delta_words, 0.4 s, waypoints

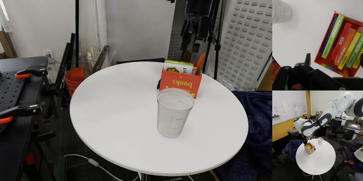R 184 196 545, -9 96 -28, -11 27 96, 88. Camera 352, 2 55 83, 100 -4 0

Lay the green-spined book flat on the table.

R left 32 up 16 near 16 tipaway 15 cw 19 tipright 8 open 1
